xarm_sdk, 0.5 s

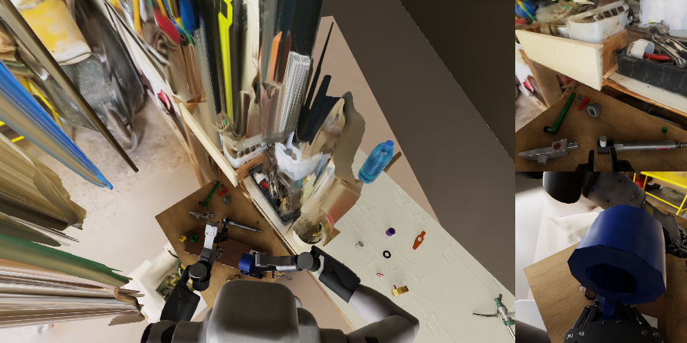R 252 57 9, -3 86 -52, 100 3 0, 19. L 412 172 12, 85 -14 -50, -20 -98 -6, 24. Camera 37 12 1202, 47 2 -88, 5 -100 1
right.set_servo_cartesian([251.9, 56.9, 9.2, -179.7, -59.0, 91.4])
right.set_gripper_position(233)
left.set_servo_cartesian([411.6, 171.7, 11.6, -173.5, -59.9, -17.0])
left.set_gripper_position(286)

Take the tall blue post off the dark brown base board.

right.set_servo_cartesian([274.8, 81.2, 14.2, -179.8, -59.6, 77.4])
right.set_gripper_position(0)
left.set_servo_cartesian([411.6, 171.7, 11.8, -173.5, -59.9, -17.0])
left.set_gripper_position(276)
